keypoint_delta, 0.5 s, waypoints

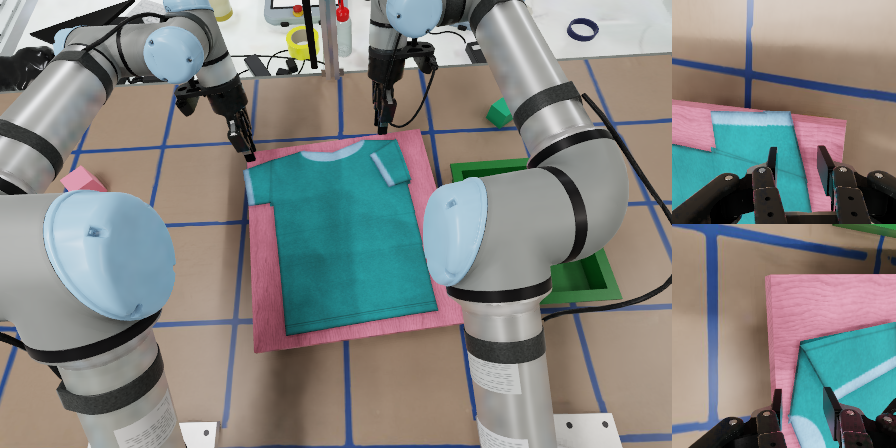R 69 682 554, -4 93 -36, 12 -36 -93, 37. L -233 685 492, 13 93 -35, -13 36 92, 36. Camera 805, -5 91 41, 100 5 0

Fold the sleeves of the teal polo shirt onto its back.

R508457434503500511502509517 L502459490499500506475510511
